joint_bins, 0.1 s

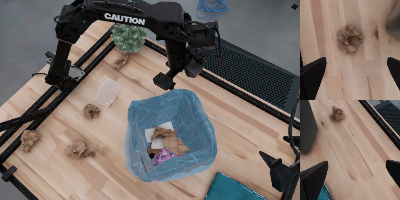R joints -49 47 46 -48 -16 -17, 153 -271 194, 30 60 -74, 89 -45 0, 79. L joints 33 120 111 -68 11 39, 212 51 136, -5 -27 -96, -99 14 1, 79. Camera -110 -60 710, 33 25 -91, 57 -82 -1

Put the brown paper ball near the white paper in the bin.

128 128 128 128 128 128 254 128 128 123 133 128 129 254
